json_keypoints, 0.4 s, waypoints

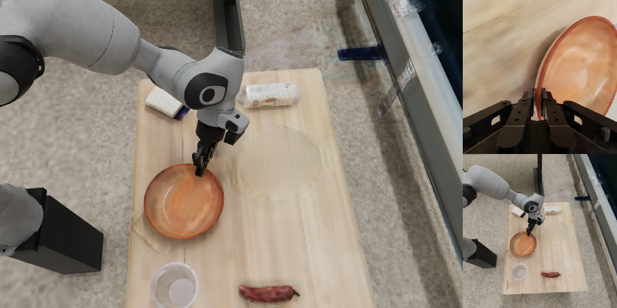R 499 93 46, -29 -50 -81, -40 -71 58, 9. Camera 558 -309 931, 3 45 -89, 100 -8 -1
{"arm": {"points": [534.0, 152.9, 143.5, 504.7, 102.9, 37.4, 493.3, 82.5, 54.1]}}

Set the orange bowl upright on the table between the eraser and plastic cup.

{"arm": {"points": [530.3, 152.7, 142.2, 499.2, 100.0, 38.5, 491.0, 85.7, 50.2]}}
